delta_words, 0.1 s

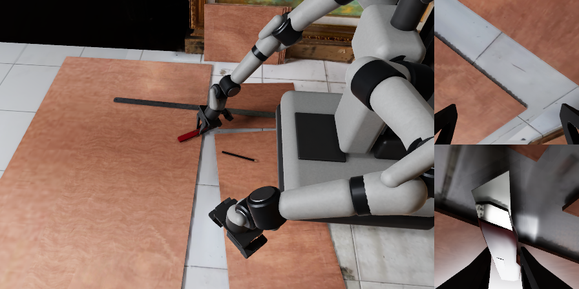R -65 1087 910, -48 87 -11, 42 12 -90, 25. L 46 816 340, -5 100 0, 64 3 -77, 89. Camera 1110, 0 79 61, 100 0 0

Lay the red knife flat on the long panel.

R right 1 down 1 near 2 tipaway 0 close 13 L right 0 tipaway 0 close 1
